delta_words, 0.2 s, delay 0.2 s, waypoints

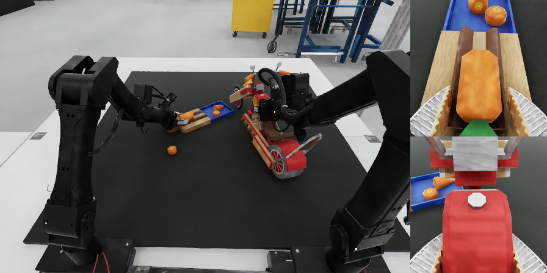R 194 415 630, -21 45 87, 97 -1 23, 43. L -101 525 717, 73 48 49, 57 -3 -82, 46. Camera 566, -1 66 76, 100 1 0

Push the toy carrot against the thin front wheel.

R down 24 near 6 tipnear 4 tipright 2 close 43 L right 6 up 2 away 8 tipaway 3 cw 1 tipright 1
